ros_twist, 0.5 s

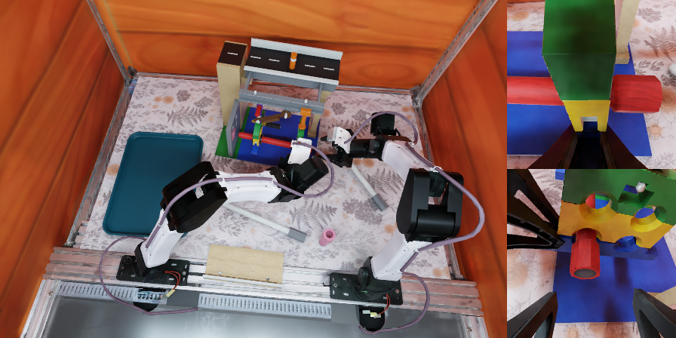R 393 -171 119, 26 82 -51, 96 -15 25, 56. L 368 -91 97, 85 -10 -51, -12 -99 0, 18. Camera -135 19 940, 47 2 -88, 8 -100 2

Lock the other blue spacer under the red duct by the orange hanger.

right_twist: {linear: {x: 0.000, y: 0.000, z: -0.001}, angular: {x: 0.00, y: 0.00, z: 0.00}}
right_gripper: {position: 0.056}
left_twist: {linear: {x: 0.005, y: -0.008, z: -0.014}, angular: {x: -0.04, y: -0.11, z: -0.02}}
left_gripper: {position: 0.000}
